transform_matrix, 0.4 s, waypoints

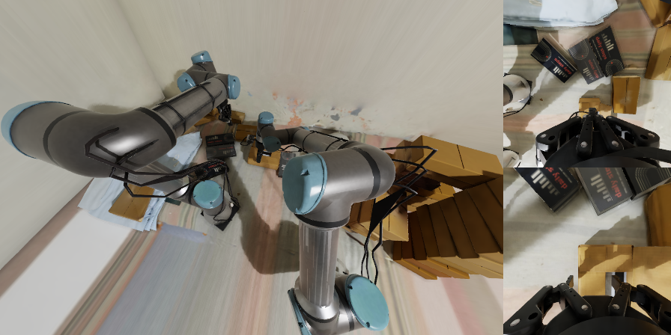R 412 293 56, 3 8 -100, 93 36 5, 82. L 367 468 276, 12 -23 -97, 94 35 4, 1. Camera -124 2 760, 50 33 -80, 55 -84 0
right matrix: -0.365 0.931 0.026 0.412 0.929 0.362 0.076 0.293 0.061 0.052 -0.997 0.056; gripper: 0.082
left matrix: -0.328 0.936 0.125 0.367 0.910 0.348 -0.225 0.468 -0.254 0.040 -0.966 0.276; gripper: 0.001

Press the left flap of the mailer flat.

right matrix: -0.365 0.931 0.027 0.407 0.929 0.362 0.076 0.304 0.061 0.053 -0.997 0.055; gripper: 0.083
left matrix: -0.327 0.937 0.124 0.367 0.910 0.347 -0.225 0.468 -0.253 0.039 -0.967 0.276; gripper: 0.000
